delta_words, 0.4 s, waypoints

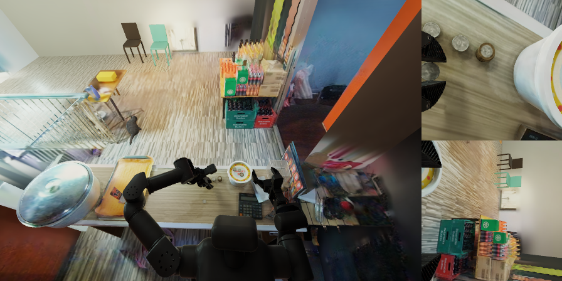R 288 930 517, -13 25 96, 99 -1 14, 105. L -33 1096 489, 40 91 13, 33 -1 -94, 25. Camera 1149, -2 78 62, 100 3 0

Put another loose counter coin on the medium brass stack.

L right 25 down 8 away 54 tipaway 0 close 4
